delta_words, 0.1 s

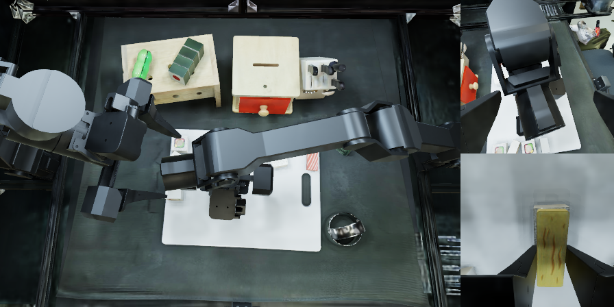R -8 699 119, 1 100 0, -100 1 8, 22. L -93 450 104, 75 65 -14, -18 -1 -98, 86. Camera 760, 0 97 26, 100 0 0

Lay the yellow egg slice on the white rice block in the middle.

R left 3 down 4 tipright 1 close 6 L right 0
